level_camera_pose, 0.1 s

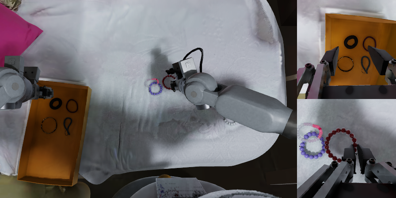R 109 1056 415, -14 89 43, 94 -1 33, 9. L -362 946 320, 0 97 26, 100 0 0, 55. Camera 1099, 0 95 31, 100 0 0
R527764354486589543594499533009 L409737330500597526600500500055

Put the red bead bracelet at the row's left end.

R523757352485589543594500533000 L409737330500597526600500500056
